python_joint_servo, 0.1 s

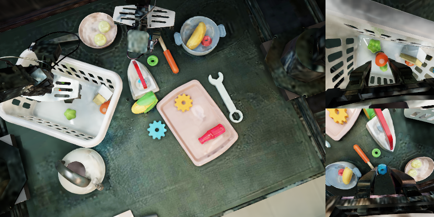R joints -30 26 -2 10 67 -98, 209 -63 73, -16 7 -98, 45 89 -1, 32. L joints 25 0 42 10 44 -48, 141 214 46, 12 -4 -99, -40 -92 -1, 47. Camera -107 6 701, 17 -6 -98, -35 -94 0
right.servo_j([-0.532, 0.448, -0.036, 0.174, 1.166, -1.713])
right.gripper.move(0.032)
left.servo_j([0.430, 0.008, 0.740, 0.179, 0.767, -0.833])
left.gripper.move(0.047)

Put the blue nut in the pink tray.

right.servo_j([-0.476, 0.379, 0.068, 0.177, 1.152, -1.709])
right.gripper.move(0.015)
left.servo_j([0.426, -0.074, 0.683, 0.161, 0.894, -0.804])
left.gripper.move(0.048)
